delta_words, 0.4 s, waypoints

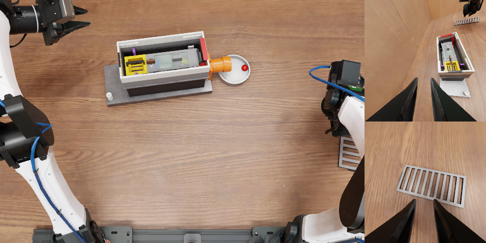R 452 819 268, 58 81 5, 2 5 -100, 34. L -222 651 463, 81 46 36, 22 33 -92, 25. Camera 895, 1 95 31, 100 -1 0

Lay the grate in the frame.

R right 19 near 1 tipnear 3 cw 13 tipleft 1 open 1 L right 0 open 1
